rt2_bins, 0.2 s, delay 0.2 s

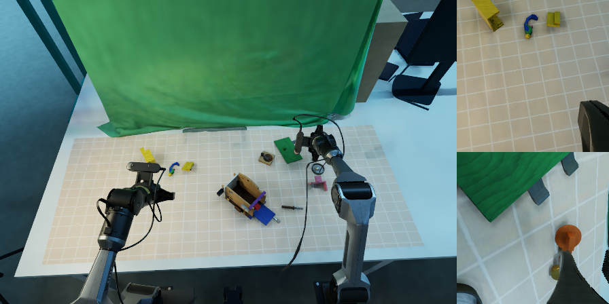R 577 -323 57, 60 -12 -79, 78 -16 61, 29. L 276 258 252, 54 -7 -84, -14 -99 0, 0. Camera -112 33 1027, 56 0 -83, -2 -100 -2

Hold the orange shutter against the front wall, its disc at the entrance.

0 128 127 127 128 128 128 178 128 128 128 128 128 128 255
